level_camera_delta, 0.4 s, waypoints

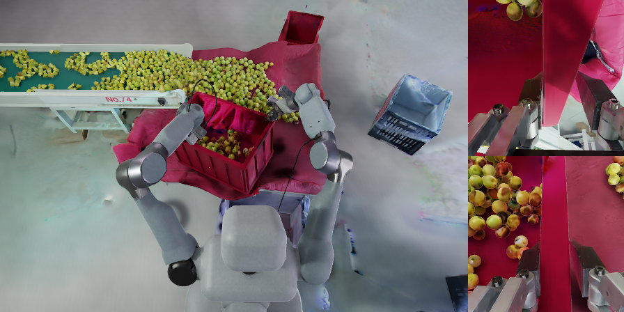R 155 1006 817, -52 83 23, 46 4 89, 26. L -295 1024 699, -42 88 21, -47 -1 -88, 29. Camera 1624, 0 86 51, 100 0 0

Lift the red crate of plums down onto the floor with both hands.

R500502502500500501524 L498508483495498500521
